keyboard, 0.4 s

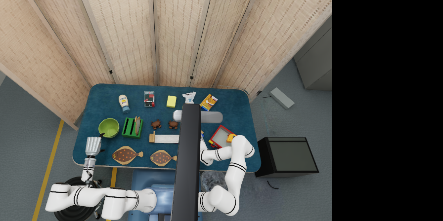R 157 1161 410, -60 80 -6, 0 7 100, 90, tips -32 49 140, -35 154 137, -30 80 72, -46 84 67, -64 89 60. L -390 1127 335, 49 76 42, -3 -46 89, 96, tips 35 45 139, 37 158 134, 32 81 71, 49 85 65, 65 90 57. Camera 1297, 1 89 45, 100 -2 0

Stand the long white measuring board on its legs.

R> a89 f51 w10 i4 j2 x3
